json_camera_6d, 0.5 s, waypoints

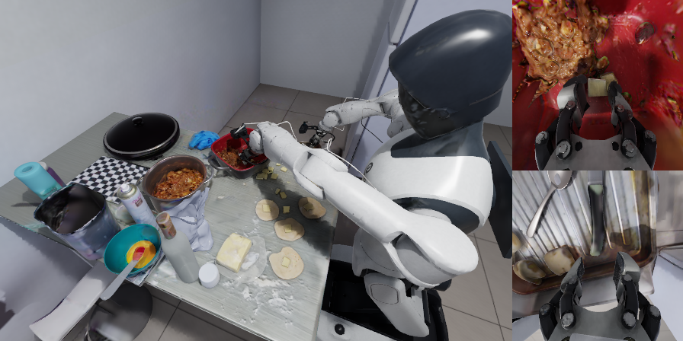R 347 -154 1480, -29 56 77, 41 -65 64, 49. L -43 -57 1095, -32 27 91, 81 -41 41, 31. Camera 1045, 0 -70 -71
{"right": {"position": [0.347, -0.154, 1.480], "rotation": [-0.861, -0.506, 0.041, 0.414, -0.652, 0.636], "gripper": 0.049}, "left": {"position": [-0.043, -0.057, 1.095], "rotation": [-0.487, -0.869, 0.092, 0.813, -0.413, 0.410], "gripper": 0.031}}

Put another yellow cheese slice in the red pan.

{"right": {"position": [0.334, -0.171, 1.398], "rotation": [-0.866, -0.500, 0.029, 0.400, -0.654, 0.642], "gripper": 0.050}, "left": {"position": [-0.029, -0.070, 1.057], "rotation": [-0.493, -0.865, 0.096, 0.813, -0.418, 0.404], "gripper": 0.050}}
